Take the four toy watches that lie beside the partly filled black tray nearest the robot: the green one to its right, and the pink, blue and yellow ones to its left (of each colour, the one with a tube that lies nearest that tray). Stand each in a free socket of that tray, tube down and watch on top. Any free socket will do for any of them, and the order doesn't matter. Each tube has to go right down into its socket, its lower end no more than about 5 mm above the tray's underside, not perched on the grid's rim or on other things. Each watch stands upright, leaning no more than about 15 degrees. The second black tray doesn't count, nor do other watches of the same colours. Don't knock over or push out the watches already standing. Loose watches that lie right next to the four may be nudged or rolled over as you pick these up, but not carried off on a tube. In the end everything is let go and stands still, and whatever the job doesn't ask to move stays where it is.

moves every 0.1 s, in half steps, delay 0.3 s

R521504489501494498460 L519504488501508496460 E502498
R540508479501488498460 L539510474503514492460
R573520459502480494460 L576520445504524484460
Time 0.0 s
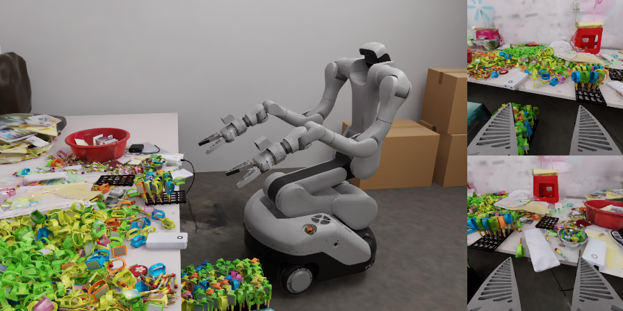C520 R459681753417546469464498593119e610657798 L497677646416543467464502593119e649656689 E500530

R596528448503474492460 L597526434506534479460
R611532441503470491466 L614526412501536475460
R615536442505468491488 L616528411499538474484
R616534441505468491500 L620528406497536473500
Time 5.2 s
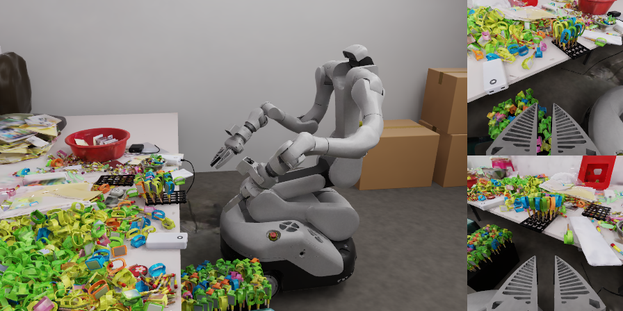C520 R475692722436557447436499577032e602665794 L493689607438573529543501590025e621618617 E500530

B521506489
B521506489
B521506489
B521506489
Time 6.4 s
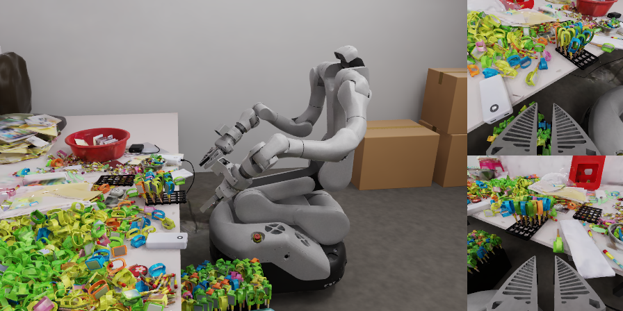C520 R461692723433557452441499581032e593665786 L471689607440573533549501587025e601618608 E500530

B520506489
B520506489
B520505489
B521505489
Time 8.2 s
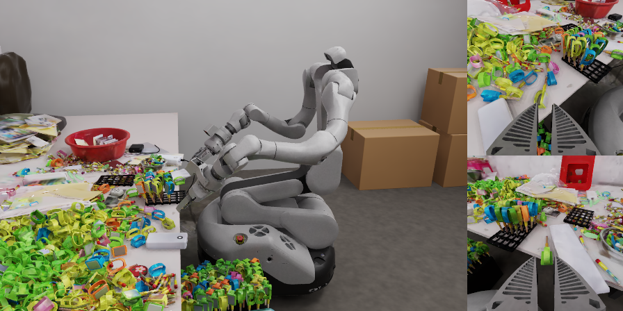C520 R447692724430557456446499584032e583665778 L450689607442573537554501584025e579618600 E500530

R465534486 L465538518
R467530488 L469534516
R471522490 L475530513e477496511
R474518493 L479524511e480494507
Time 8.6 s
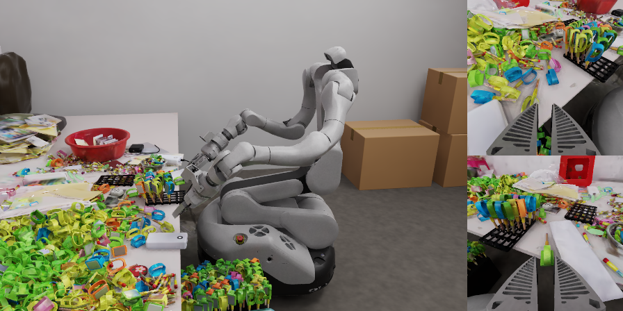C520 R443699721430557457447500585032e581664775 L446696610443574537555501584025e574620603 E500530

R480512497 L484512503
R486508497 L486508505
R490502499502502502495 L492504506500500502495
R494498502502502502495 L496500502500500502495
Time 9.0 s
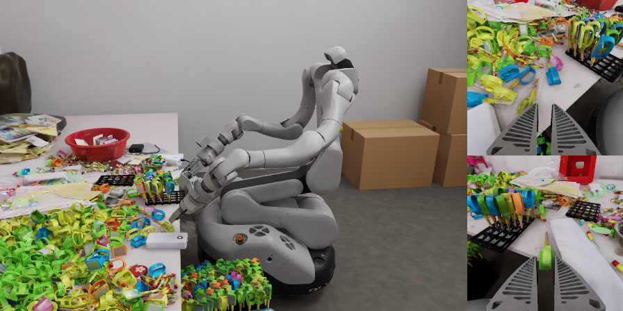C520 R438706718430557457448500585032e578663773 L441704612443574537555501584025e569620605 E500530

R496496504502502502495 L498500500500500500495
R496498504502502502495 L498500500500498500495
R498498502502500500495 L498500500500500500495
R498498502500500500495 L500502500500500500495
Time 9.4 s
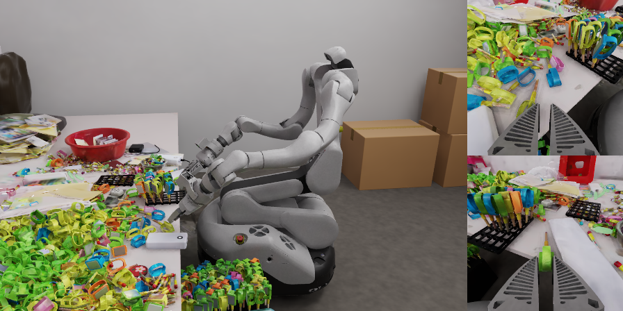C520 R437707718430557457448500585027e578663772 L440704613442573537555501584020e567621606 E500530

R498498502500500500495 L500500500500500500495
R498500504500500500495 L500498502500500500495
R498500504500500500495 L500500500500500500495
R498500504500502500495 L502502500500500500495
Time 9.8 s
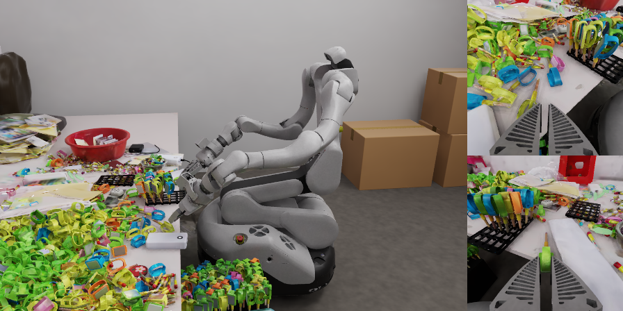C520 R437706717429557458448499586020e578663772 L440705613442573537554501584013e567620606 E500530

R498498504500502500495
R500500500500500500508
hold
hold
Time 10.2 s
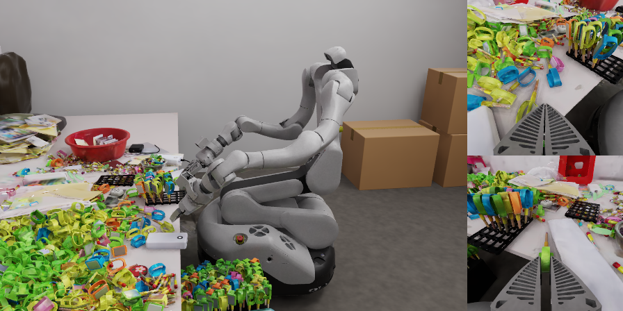C520 R436706718429557458448499586017e578663772 L440705613442573537555501584000e567621606 E500530

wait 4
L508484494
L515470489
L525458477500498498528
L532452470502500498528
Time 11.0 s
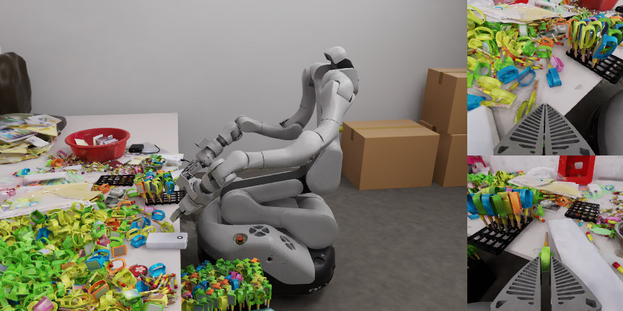C520 R436706718429557458448499586017e578663772 L440704613442573537555502584000e568620606 E500530

L521476457500500498519
L505502446
L488522471
L476528499
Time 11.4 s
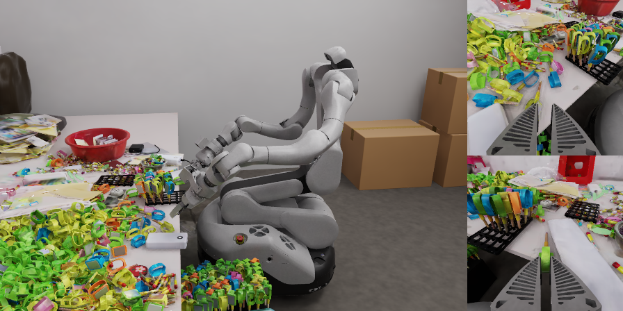C520 R436706718429557458448499586017e577663772 L444696608442573537554501584026e572618603 E500530

L477530517e467492514
L479524513e471490512
L484510503
L486506505
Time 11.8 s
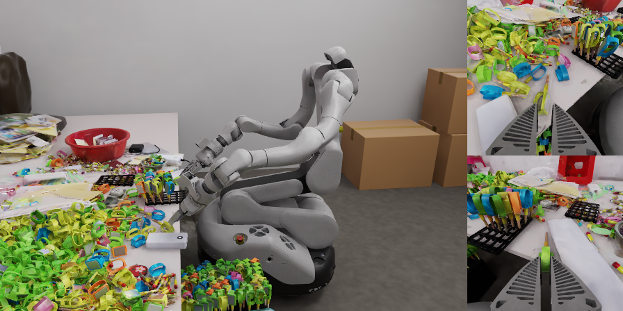C520 R436706718429557458448499586017e578663772 L443701604443574536554501584027e567616604 E500530

L494506506500502500495
L496500502500500500495
L498498502500500500495
L500500502500500500495
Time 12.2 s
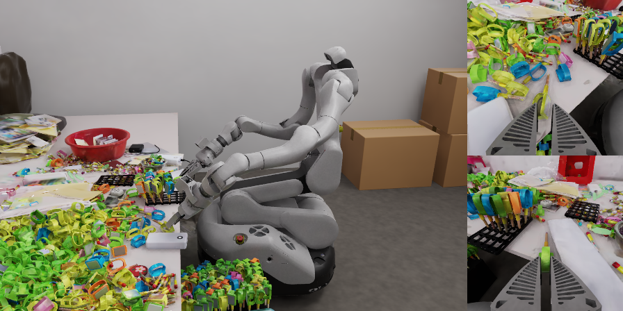C520 R436706718429557458448499586017e578663772 L440704605442573536554501584027e564615606 E500530

L502502500500500500495
L502502500500500500495
L500500500500500500495
L500498500500500500495
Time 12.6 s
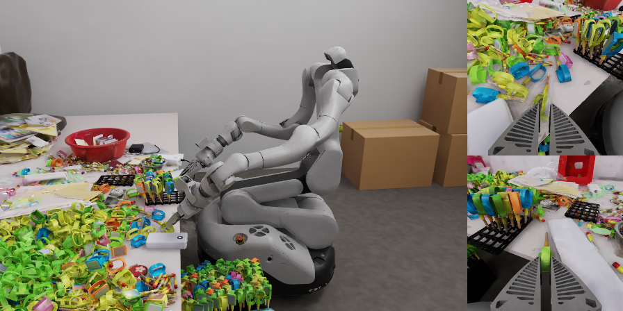C520 R436706718429557458448499586017e578663772 L440704605442573536554501584017e563615606 E500530

L500498500500500500495
L500500500500500500495
L500500500500500500495
L500500500500500500495
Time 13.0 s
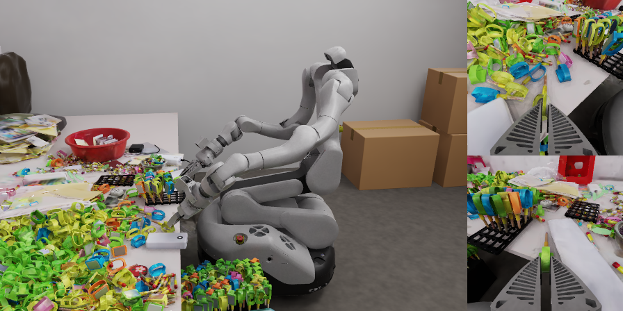C520 R436706718429557458448499586017e578663772 L440704605442573536554501584009e563615606 E500530

L500500500500500500495
L500500500500500500508
hold
hold
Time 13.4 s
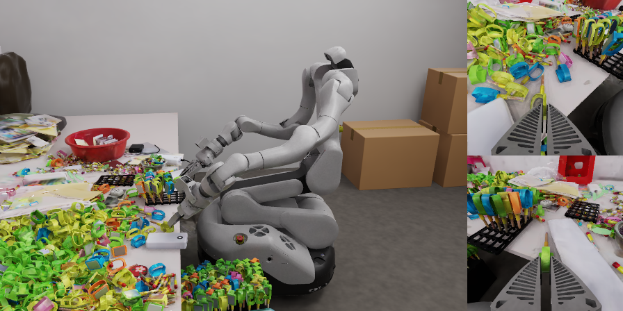C520 R436706718429557458448499586017e578663772 L440704605442573536554501584006e563615606 E500530

hold
R502474500502500502500 L500480500
R502450502504498502500 L500460500500502502500
R504416506518486509500 L506430498494512506500
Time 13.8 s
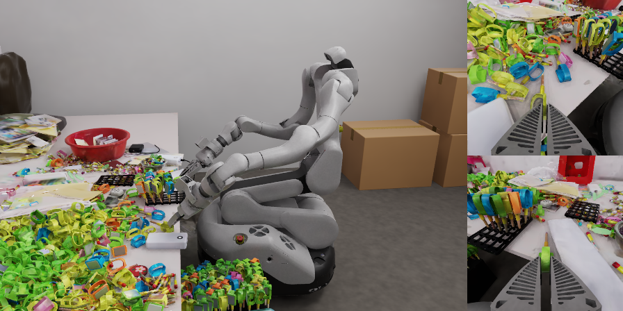C520 R436706718429557458448499586017e577663772 L440704605442573536554501584006e564615606 E500530

R505392510529476518500 L512414497485520509500
R501404520543464525500 L516422503473532516500
R497428526553456527500 L521442513465542522500
R488442535555452527500 L524464529461548524500
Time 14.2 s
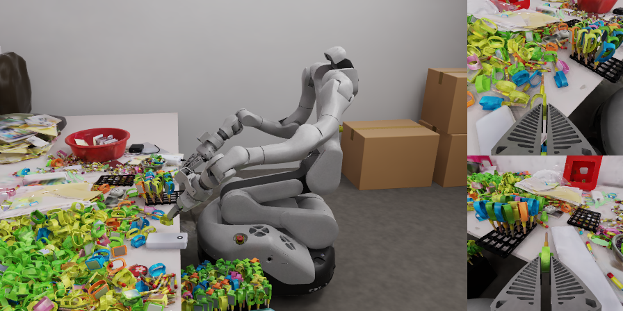C520 R438698717430557457445494583017e575662774 L440697605442573537557503582006e565613604 E500530

R480440533552448529500 L524476537460548526500e543476478
R478444531550446531500 L522484543460548526500e539476480
R478446531550446531500 L524486543458548526500
R480450527548446531500 L523490547458548526500
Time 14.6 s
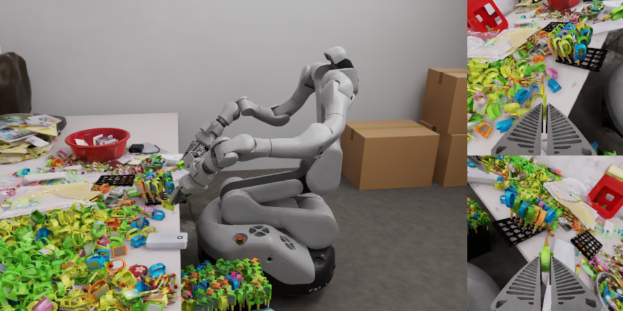C520 R440684719436562454424458550017e563653798 L442683609441572536575533558006e575610599 E500530

R481450521546444531500 L525494552458550526500
R483456511544442531500 L523496551458550526500
R486458505542442530500 L525496556459548524500
R490462497542442530500 L525494556461548524500
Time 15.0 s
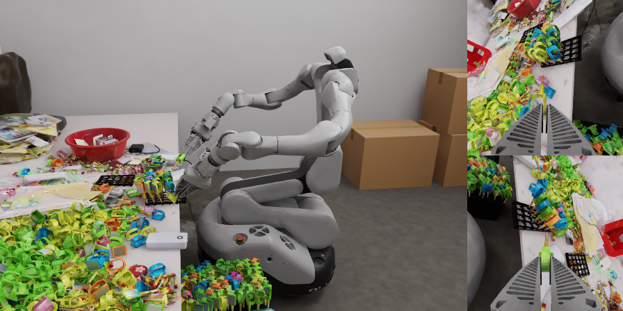C520 R439677722443566452425434499017e553638814 L446679617439571536579559519006e581606596 E500530

R493466490540440530500 L525494556461548524500e516500497
R495470482538438532500 L525496554459548524500e516506497
R495472476538436532500 L527500562459548524500
R500476466536436530500 L527500562459548522500
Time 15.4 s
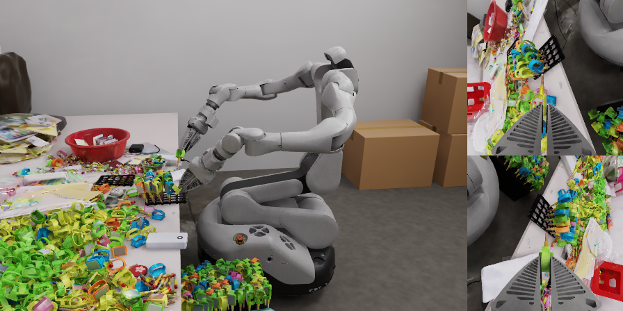C520 R438672722450571450449429451017e546627817 L448677626437570535565571475006e585602594 E500530

R500476460534436530500 L525492556459546522500
R503480452532436530500 L523490555459546524500e512506499
R503484448532434530500 L523492555459548524500e512516501
R505486444530432530500 L529506562459548520500
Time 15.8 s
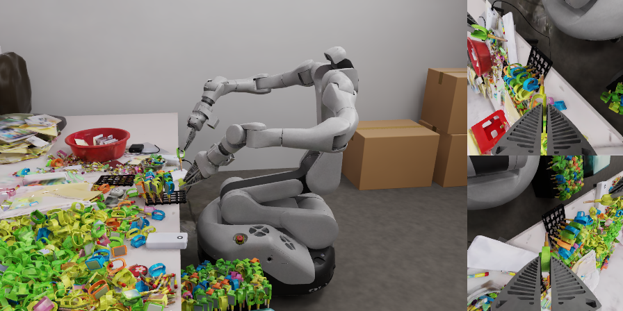C520 R438670718457575449493441419017e537619812 L452675636437569534539567437006e587602594 E500530

R507488442530432530500 L527500560459546522500
R507490440528434528500 L519494553461544522500
R506490438526434528500 L517500547461540520500e498518502
R502490438524440527500 L512504543465536518500e494526504
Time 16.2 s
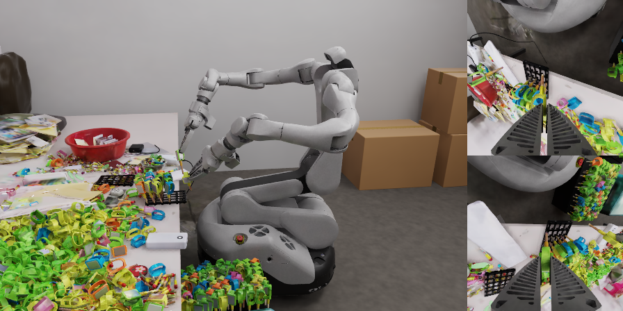C520 R438669709465578449542465417017e528610801 L455673646435568534504547412006e588603593 E500530

R496490438521444525500 L511510545469534514500
R484506437513458521500 L508514537473530510500
R473518438507470518500 L498504528477526511500
R485536455503482512500 L495504520481520511500e488516505
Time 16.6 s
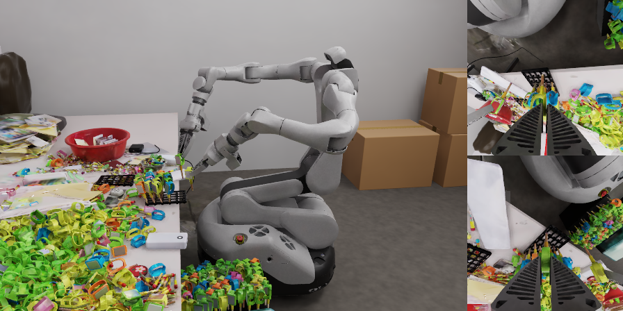C520 R439671698472583451579491440017e522602790 L456672654434568533474521406006e588604594 E500530

R494540472502490506500 L495506518483516509500e490520505
R501538488 L499514516488512503500
R500528492 L499514512492510502500
R500514494 L498502504496504502500
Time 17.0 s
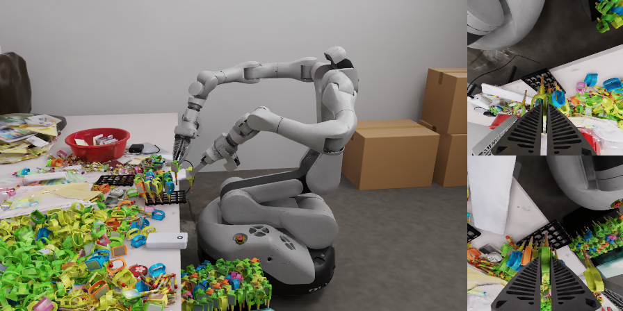C520 R435677690473583451589503455017e521600782 L455674658434567533458503409006e586605594 E500530

R502506494
R502500496
R502500496
R502498496
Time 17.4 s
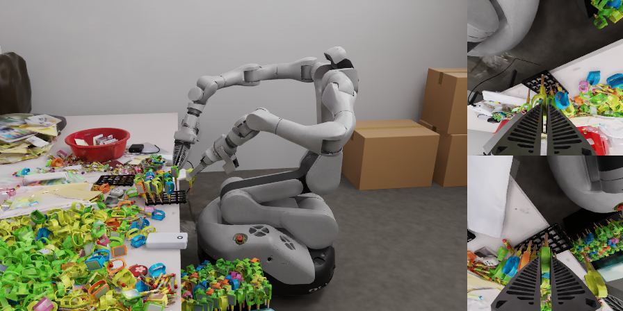C520 R435681689473583451590503456017e522602780 L455676660435568533454499411006e584607595 E500530

R500498496
hold
hold
hold
hold
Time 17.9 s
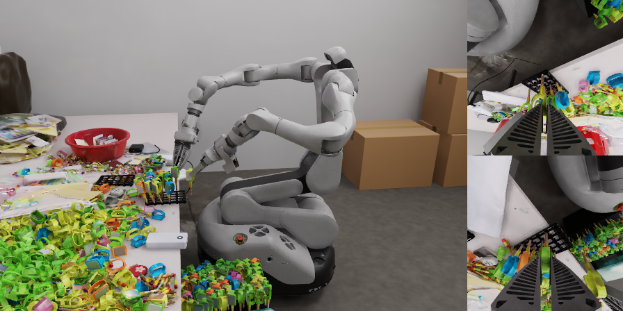C520 R435681689473583451590503456017e522602780 L455676660435568533454498411006e584607595 E500530

R500500498
R500502500
R500504500
R498506500
R500506500
R502504500
R500504500
hold
R500504500
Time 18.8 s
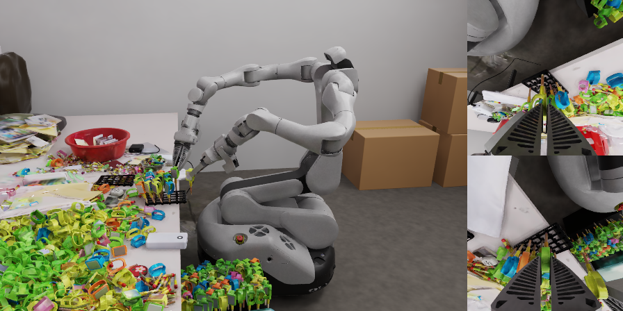C520 R435682688473583450590503456017e522603780 L455676660435568533454498411006e584607595 E500530

R502504500
R502504500
R500504502
R500508500
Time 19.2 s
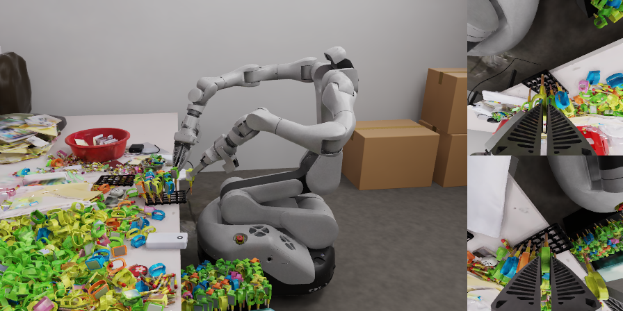C520 R435682688473583450590503456017e522603780 L455676660435568533454498411006e584607595 E500530

R500510502
R500510502
R500510502
R500510500
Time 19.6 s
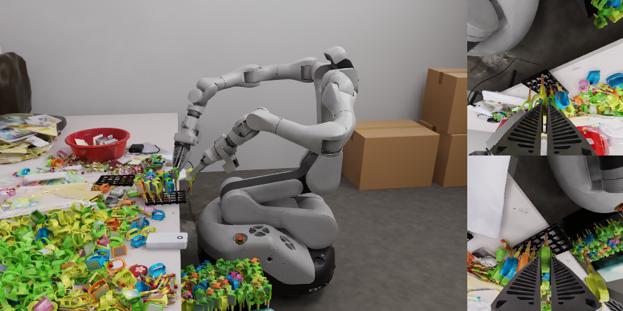C520 R435683688473583450590503456017e522604780 L455676660435568533454498411006e584607595 E500530

R500508500
R500504500
hold
hold
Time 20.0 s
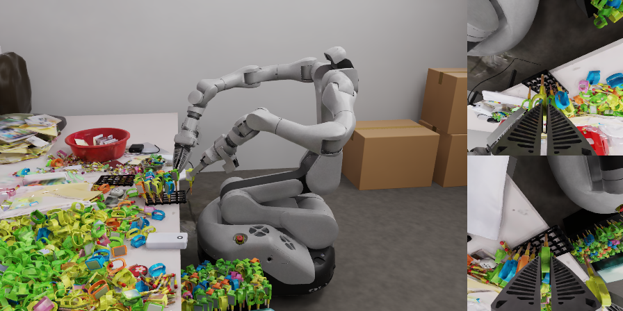C520 R435685688473583450590503456017e522604780 L455676660435568533454498411006e584607595 E500530

hold
R500500502500500500514
R500500500500500500510
R500500500500500500505
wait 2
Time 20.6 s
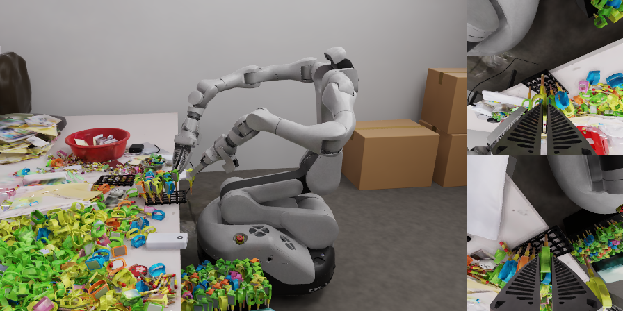C520 R435685688473583450590503456023e522605780 L455676660435568533454498411006e584607595 E500530

hold
R507482510 L497494520
R513464523 L494490538
R530440536496504502500 L488488571500504502500
R544426545492506504500 L483488591
R568454542484510505500 L474486597
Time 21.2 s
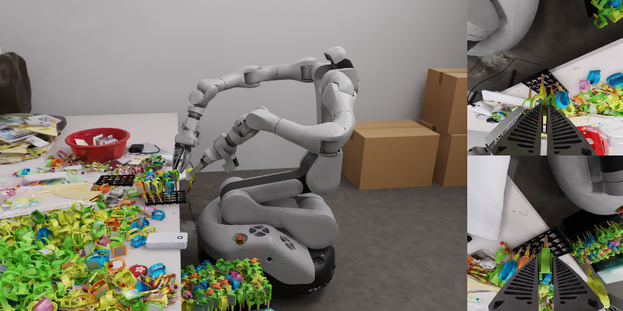C520 R436685689473583451590503457026e522604780 L455676661435568532454498411006e584607595 E500530

R582486531477516509500 L467486592
R591514523478516507500 L456498566e436504532
R583516517480514505500 L451510545e446490525
R565512512484512505500 L455510513
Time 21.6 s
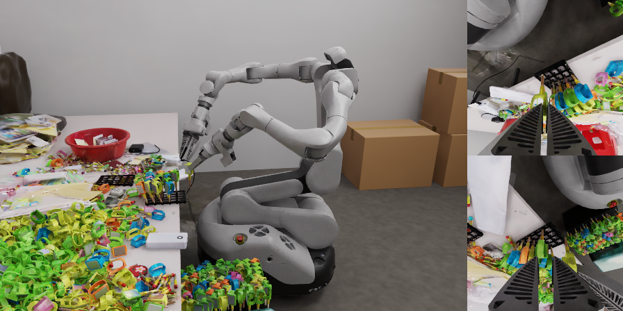C520 R445672695466577445587504452026e527604801 L452675677435568533453497412006e573615601 E500530

R556510507486510505500 L472520506
R540506504490506503500 L488526505
R530504504492504502500 L496522504
R514498501 L498512502
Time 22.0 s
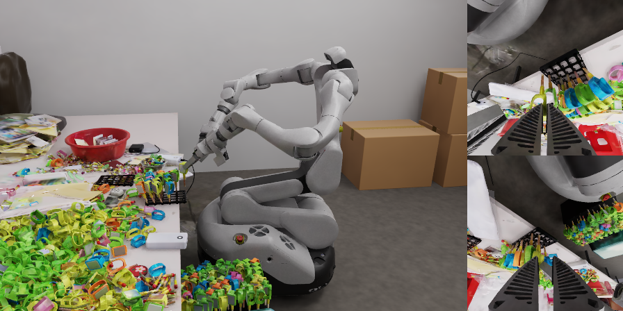C520 R459674698456567440582503443026e539614818 L445678685435568533452497412006e564616606 E500530

R506498500 L498506500
R500494500
R498494500
R498494500
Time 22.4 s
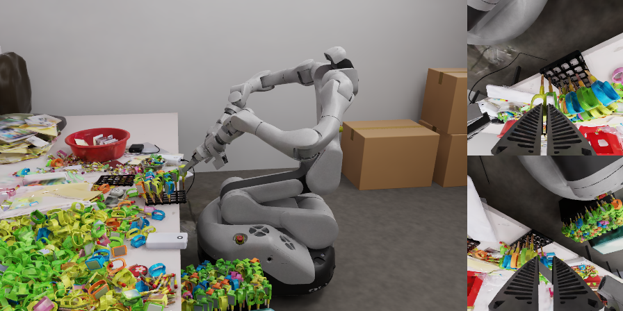C520 R464675698454564438581501441026e544617822 L444681686435568533452497412006e564617607 E500530

hold
hold
hold
hold
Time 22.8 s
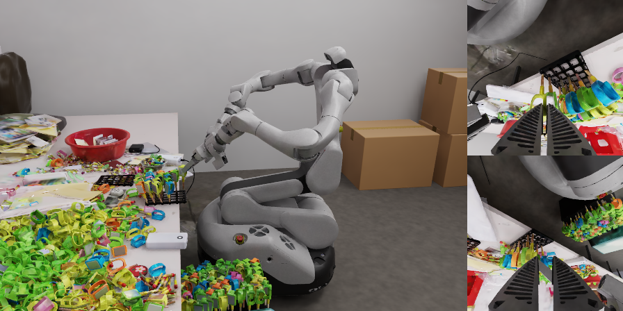C520 R464675698454564438581501441026e544617823 L444682686435568533452498412006e564617607 E500530

hold
L500502498
L502502498
L502504498
L502504498
L502504500
hold
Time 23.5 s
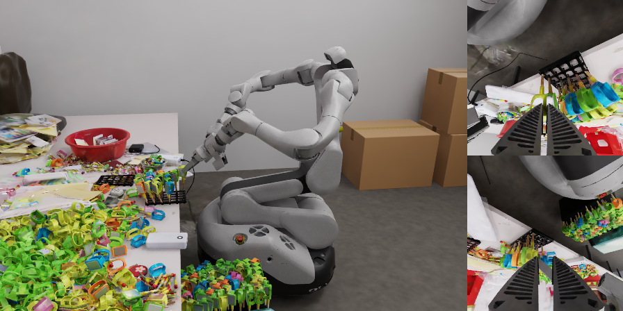C520 R463674698454563438581501441026e544617823 L444682685435568533453498412006e564618606 E500530

L500502502
hold
L500502502
hold
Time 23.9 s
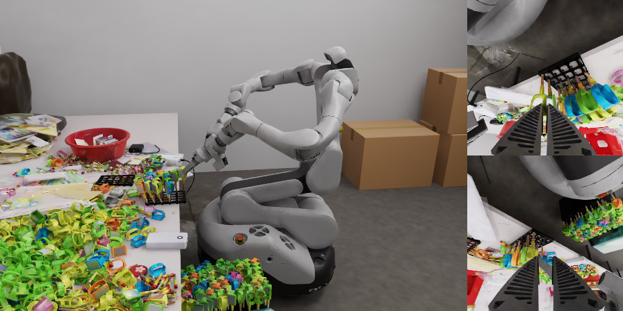C520 R463674698454563438581501441026e544617823 L444683685435568533453498412006e565618606 E500530

L500502500
L500502500
L500504500
hold
L502506500
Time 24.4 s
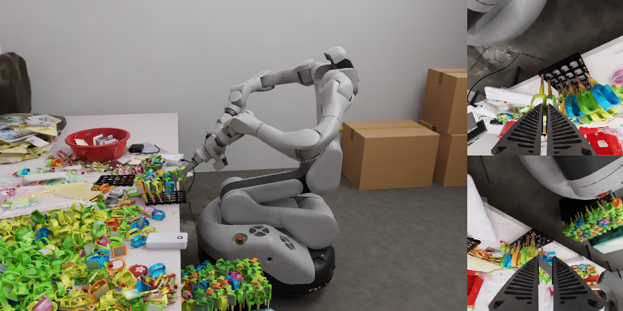C520 R463674698454563438581501441026e544617823 L444684685435568533453498412006e565618606 E500530

L502508500
L502510500
L500508500
L500506500
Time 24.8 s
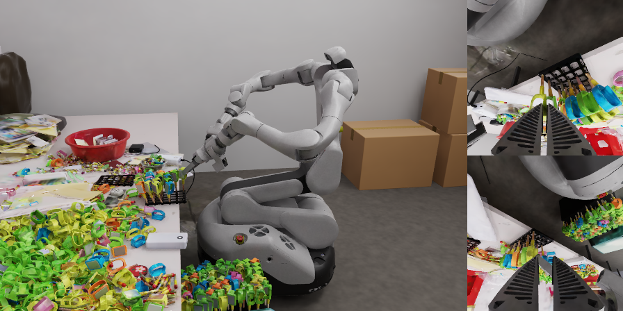C520 R463674698454563438581501441026e544617823 L444685685435568533453498412006e565618606 E500530

L500504500
hold
hold
hold
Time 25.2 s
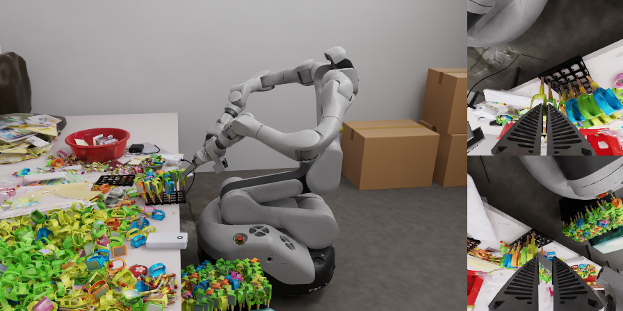C520 R463674698454563438581501441026e544617823 L444686685435568533453498412006e565619606 E500530

hold
L500500500498500500514
L500500500498500500510
L500500500500500500505
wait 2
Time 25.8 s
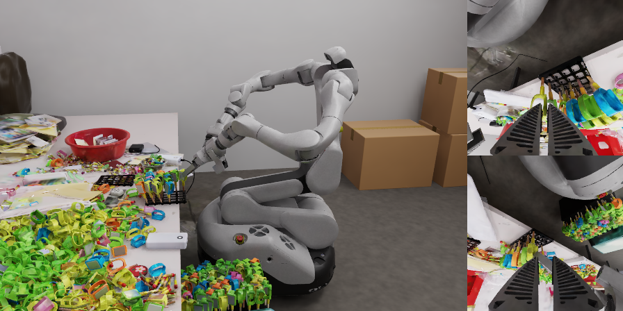C520 R463674698454563438581501441026e544617823 L444686685435568533452498412014e565619607 E500530

hold
L517482491
L533464482500498498500
L548456469515484491500
L552456459527472486500
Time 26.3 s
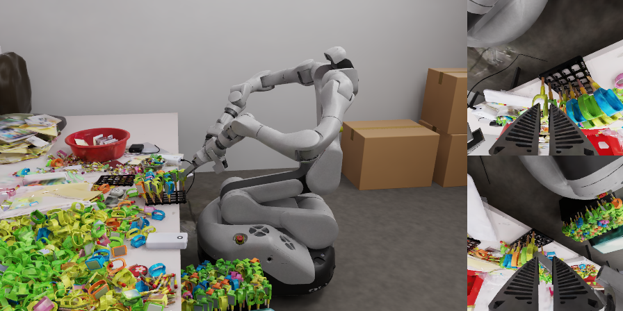C520 R463674698454563438581501441026e544617823 L444686685435568533453498412016e566618606 E500530

L533484450537458478500
L511506449546448475500
L495514448550444473500
L493516450552444473500
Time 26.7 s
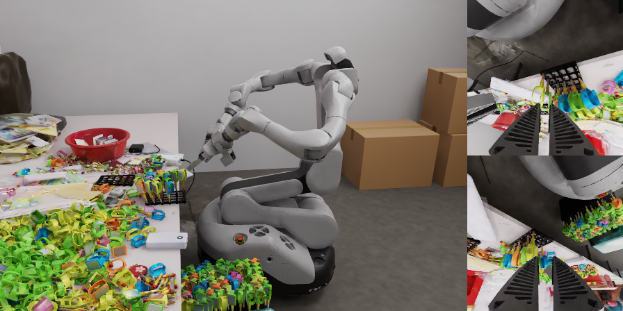C520 R463674698454563438581501441026e544617823 L452676678434568533466513407016e574617602 E500530

L489514449552442475500
L487516449550442475500
L487518451550442475500
L487516451552442475500
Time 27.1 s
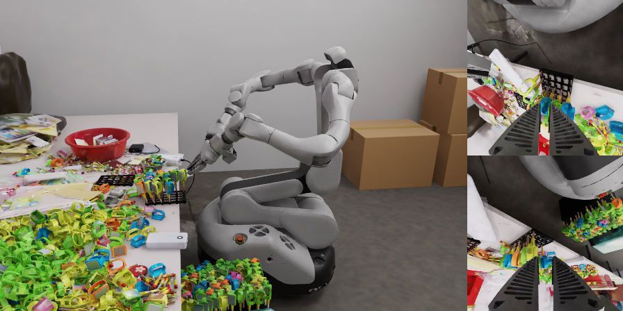C520 R463674698454563438581501441026e544617823 L451676669434568532502543410016e579622601 E500530

L489516451552442475500e512522509
L487514451552442475500e508516508
L485512445549440477517
L487512447551440477517
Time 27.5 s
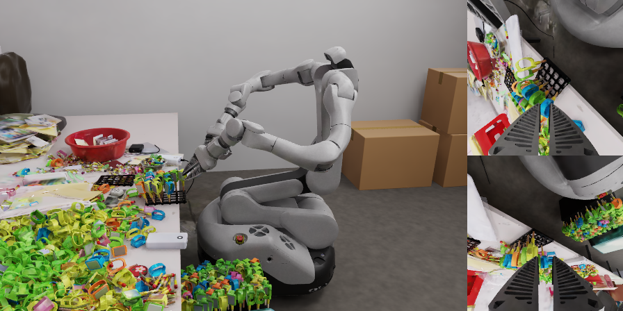C520 R463674698454563438581501441026e544617823 L448678658434569529543567439016e583629604 E500530

L489514455553442477510e495516514
L487514455553440477500e490506507
L483508447549440479500
L483504449549440479500
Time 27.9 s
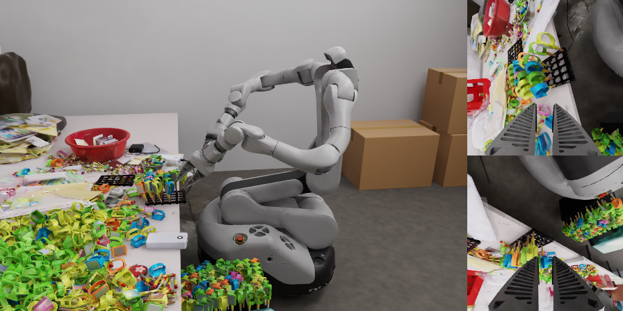C520 R463674698454563438581501441026e544617823 L445680647434570526570571488031e584634607 E500530

L483508455551440479500
L480510461553440481500e469496510
L478516467551442481500e465490508
L478520457547442481500
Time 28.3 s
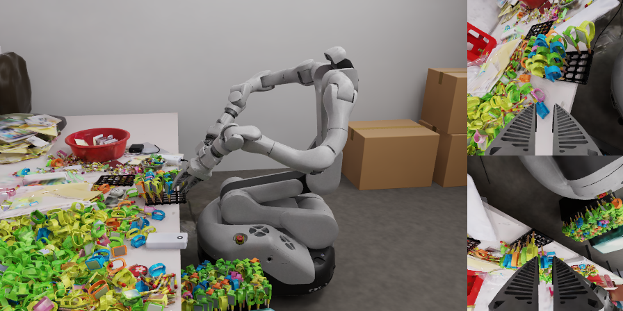C520 R463674698454563438581501441026e544617823 L442683635434572523572551547032e580637611 E500530

L473522476543450486500
L473528490537460488500
L478528503529472492500e469502524
L480522507520480493500
